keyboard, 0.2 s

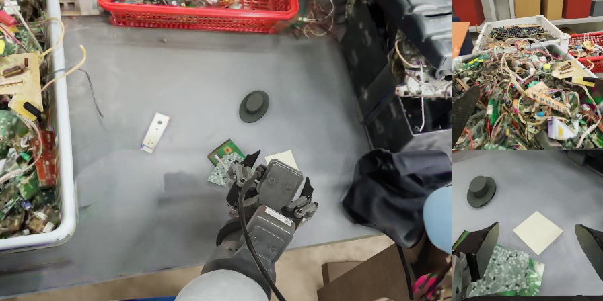R 181 742 291, 36 58 73, 89 1 -45, 74. L -230 573 225, 7 24 97, 100 -2 -6, 100. Camera 772, 13 91 38, 99 -14 0

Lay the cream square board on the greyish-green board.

R> d2 f14 w5 x1
